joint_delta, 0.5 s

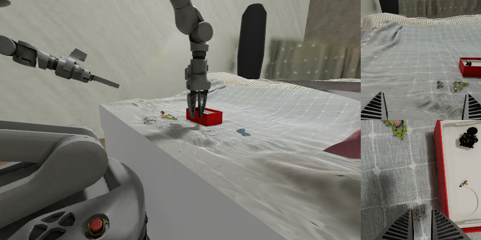R joints 46 -1 -133 -47 63 -38 53, 609 -55 53, 3 6 -100, 99 -17 2, 30. L joints 127 -3 -9 -162 -4 17 -5, 337 273 180, 92 2 -38, 1 -100 -4, 119. Camera 119 -655 221, 54 81 -24, 83 -56 0

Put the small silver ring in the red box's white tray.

R459538479584461552557501
